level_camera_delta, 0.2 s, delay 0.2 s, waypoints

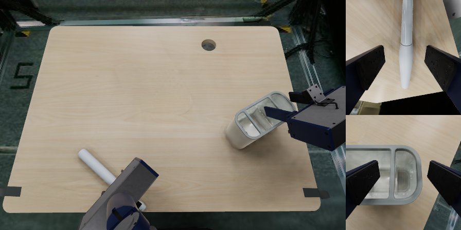R 271 469 219, -31 79 52, 86 0 51, 71. L -134 548 37, -28 93 24, -63 0 -77, 58. Camera 579, 1 93 38, 100 -1 0

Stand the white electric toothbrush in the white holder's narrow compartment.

R498505502501500500498 L498505502501500500501
